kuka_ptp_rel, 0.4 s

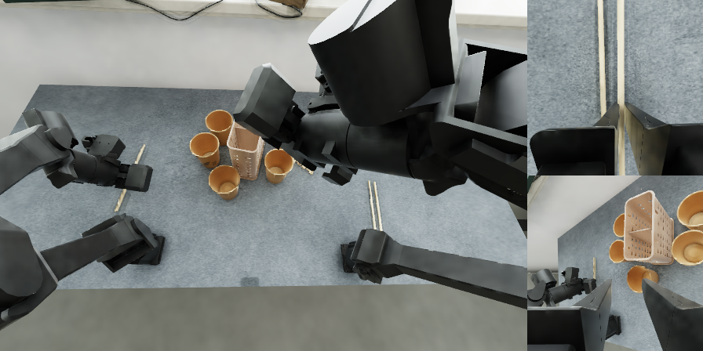R joints 62 58 71 -58 10 73, 153 -22 292, 48 53 -70, -8 -77 -64, 28. L joints 36 68 30 -41 10 41, 174 342 28, 25 -3 -97, -9 -100 1, 3. Camera -27 -2 546, 41 -3 -91, 4 -100 5

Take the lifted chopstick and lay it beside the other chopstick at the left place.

R: GRIP(28.1)
L: PTP_REL {A1 -0.06, A2 1.42, A3 -1.72, A4 3.17, A5 0.00, A6 -0.08}
L: GRIP(0.0)
